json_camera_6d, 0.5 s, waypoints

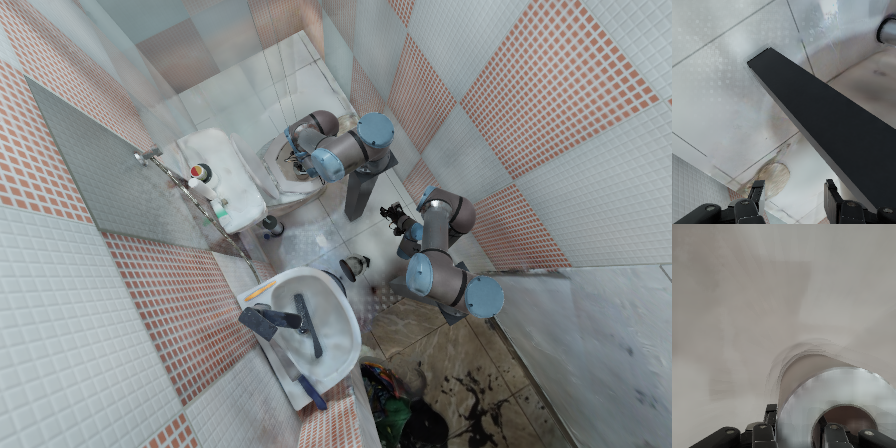R -190 -351 2044, 0 16 99, -100 1 0, 30. L 278 -84 1811, -41 -42 81, -89 -1 -45, 50. Camera 2267, 0 -16 -99
{"right": {"position": [-0.190, -0.351, 2.044], "rotation": [0.007, 0.987, -0.162, -1.000, 0.007, -0.001], "gripper": 0.030}, "left": {"position": [0.278, -0.084, 1.811], "rotation": [-0.196, 0.909, 0.368, -0.893, -0.010, -0.450], "gripper": 0.050}}

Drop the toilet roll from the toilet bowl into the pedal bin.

{"right": {"position": [-0.189, -0.353, 2.020], "rotation": [0.007, 0.987, -0.162, -1.000, 0.007, -0.001], "gripper": 0.000}, "left": {"position": [0.278, -0.084, 1.811], "rotation": [-0.197, 0.908, 0.369, -0.893, -0.011, -0.450], "gripper": 0.050}}
